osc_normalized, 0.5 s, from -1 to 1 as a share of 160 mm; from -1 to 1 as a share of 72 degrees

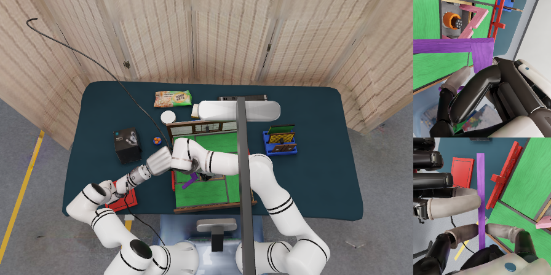R 310 88 233, -12 63 -77, 41 -67 -62, 7, tips 14 97 111, 5 111 147, -8 77 94, -25 82 77, -43 75 77. L 342 112 247, -7 -81 -58, 22 -58 78, 35, tips 20 93 120, 44 123 143, 34 76 79, 51 74 70, 61 80 51. Camera 15 45 1238, 40 -2 -92, -3 -100 1

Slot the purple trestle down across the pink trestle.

[0.151, -0.347, -0.167, -0.235, -0.142, 0.136, 1.00, 0.000, 0.000, 0.000, 0.000, 0.000, 0.000, 0.000, 0.000, 0.000, 0.000, 0.000, 0.000, 0.000, 0.000, 0.000, -0.086, 0.182, 0.119, -0.002, 0.008, 0.018, 0.14, 0.000, 0.000, 0.000, 0.000, 0.000, 0.000, 0.000, 0.000, 0.000, 0.000, 0.000, 0.000, 0.000, 0.000, 0.000]
